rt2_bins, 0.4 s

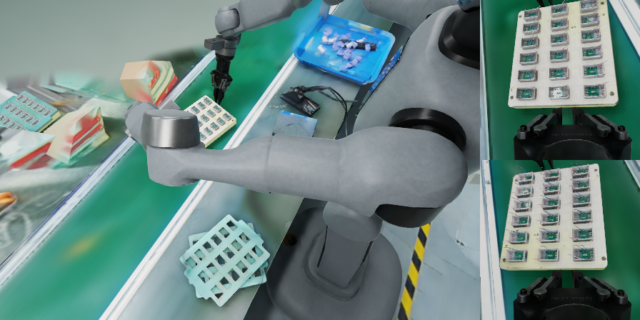R 601 -172 33, -4 43 -90, 96 -24 -16, 16. L 615 46 27, 11 -47 -88, -94 23 -24, 16. Camera 97 509 904, 28 -47 -84, -86 -51 0

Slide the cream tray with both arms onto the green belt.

0 142 112 118 124 128 126 215 143 131 117 132 129 131 213
